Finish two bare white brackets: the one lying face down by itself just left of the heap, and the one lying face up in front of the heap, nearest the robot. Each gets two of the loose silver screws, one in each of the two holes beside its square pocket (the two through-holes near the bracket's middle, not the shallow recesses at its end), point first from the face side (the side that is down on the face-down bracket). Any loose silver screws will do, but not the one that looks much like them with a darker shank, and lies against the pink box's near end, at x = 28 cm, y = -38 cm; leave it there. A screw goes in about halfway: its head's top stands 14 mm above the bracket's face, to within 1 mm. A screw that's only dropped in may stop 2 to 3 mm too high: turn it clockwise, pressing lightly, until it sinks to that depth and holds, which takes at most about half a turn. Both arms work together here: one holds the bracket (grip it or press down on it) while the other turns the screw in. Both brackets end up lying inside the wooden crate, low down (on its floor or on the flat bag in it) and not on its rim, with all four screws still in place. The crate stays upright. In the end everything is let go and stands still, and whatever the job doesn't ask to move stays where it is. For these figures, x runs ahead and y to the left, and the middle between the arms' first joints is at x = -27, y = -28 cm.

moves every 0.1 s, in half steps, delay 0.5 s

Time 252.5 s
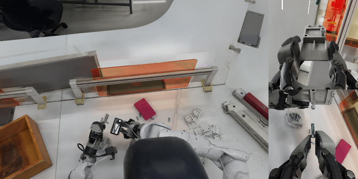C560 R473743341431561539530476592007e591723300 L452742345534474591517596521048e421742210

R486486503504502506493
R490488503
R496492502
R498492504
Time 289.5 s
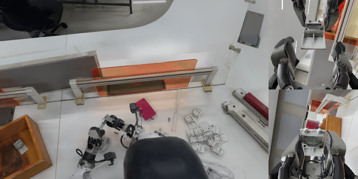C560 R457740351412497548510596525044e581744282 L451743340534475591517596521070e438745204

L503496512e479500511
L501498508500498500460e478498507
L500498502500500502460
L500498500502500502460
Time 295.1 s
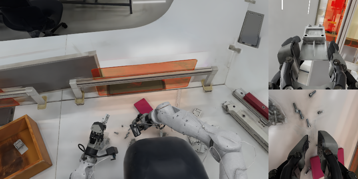C560 R491792361437577503457461581016e584714308 L453742345534475591517596521048e433745208

R496516504505492490500
R498514506505494490500
R496512504503494492500
R496514502503494492500
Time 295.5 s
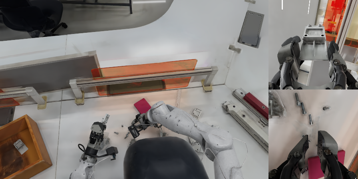C560 R491799363445584502447463576016e577713309 L453742345534474591517596521048e433745208

R498514504505496492500
R496508502502498494500
Re490490503
Re496490504
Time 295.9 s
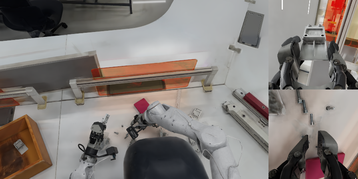C560 R490802363451587502441465572016e571711311 L453742345534474591517596521048e433745208

hold
hold
hold
hold
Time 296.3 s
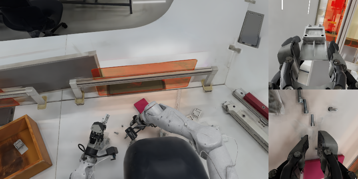C560 R489804363454589502438466571016e567711311 L453742345534474591517596521048e433745208

hold
R492512499
R488524499500498500500
R488528495500496500500
R494520498
R496516500
R496516500
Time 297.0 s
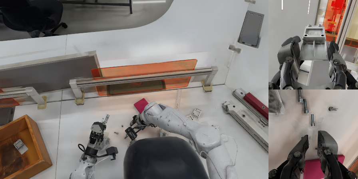C560 R489804364455589503438466570016e566710311 L453742345534474591517596521048e433745208

R494518498
R494516498
R496512498
R500512498
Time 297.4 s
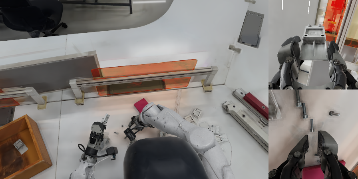C560 R487808364454589502437466569016e561712310 L453742345534474591517596521048e433745208

R502512498
R502510498
R502506498
R502506496500498498484
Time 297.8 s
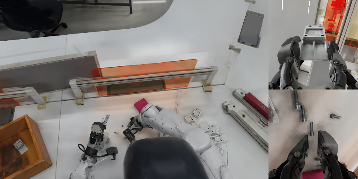C560 R486810364454589502437466569016e558714309 L453742345534474591517596521048e433745208

R504506496500498498484
R502504498498500500493
R502504498498500500493
R502504498500500498493
